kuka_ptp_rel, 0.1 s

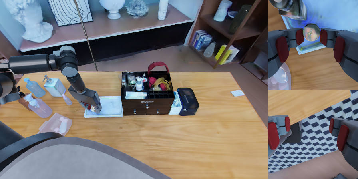R joints -35 71 -116 116 70 -147 -112, 334 -437 281, -2 -2 -100, -5 -100 2, 106. L joints -116 -39 144 -104 138 -81 127, 328 471 33, 10 11 -99, 11 -99 -10, 40. Torso joints 118. Base. Head 27 52. Camera 73 36 790, 55 28 -79, 45 -90 -1

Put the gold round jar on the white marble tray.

R: GRIP(104.7)
L: PTP_REL {A1 0.10, A2 -0.03, A3 0.00, A4 0.08, A5 0.09, A6 0.14, A7 0.01}
L: GRIP(39.7)
